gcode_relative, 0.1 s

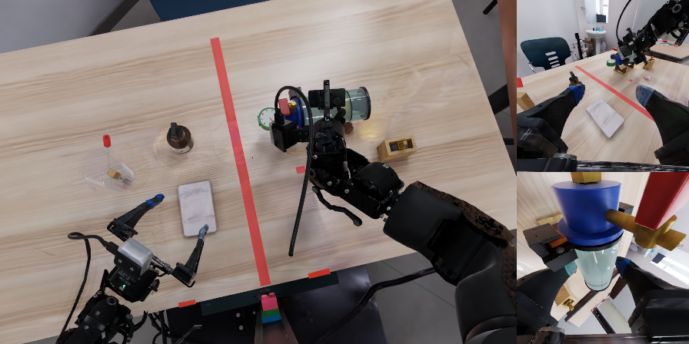R 386 -174 78, 64 -30 -71, 73 -4 68, 60. L 243 119 132, 70 -72 -6, -72 -70 0, 84. Camera 148 15 779, 21 -5 -98, -21 -98 1

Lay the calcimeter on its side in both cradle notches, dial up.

T1 G91 G1 X0.0 Y0.2 Z-2.8 A0.1 B-0.1 C0.0 S19.4
T2 G91 G1 X0.0 Y0.0 Z0.0 A0.0 B0.0 C0.0 S83.8
